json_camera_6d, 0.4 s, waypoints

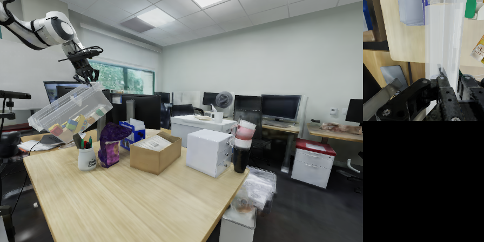R -494 -187 818, 24 86 46, -64 49 -59, 15. Camera 351, 4 -98 -18
{"arm": {"position": [-0.494, -0.187, 0.818], "rotation": [0.729, 0.155, -0.666, -0.642, 0.492, -0.588], "gripper": 0.015}}

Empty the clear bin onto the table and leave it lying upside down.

{"arm": {"position": [-0.457, -0.303, 0.714], "rotation": [0.516, 0.173, -0.839, -0.743, 0.577, -0.338], "gripper": 0.000}}
